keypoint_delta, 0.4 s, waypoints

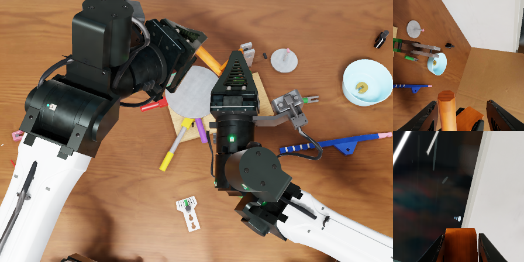R 61 528 298, 4 -17 99, 19 97 16, 24. L -4 513 316, 66 48 58, 37 -88 30, 39. Camera 898, 0 94 33, 100 0 0

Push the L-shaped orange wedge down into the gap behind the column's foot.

R500500500505524504496478496 L504511501501504500497510493
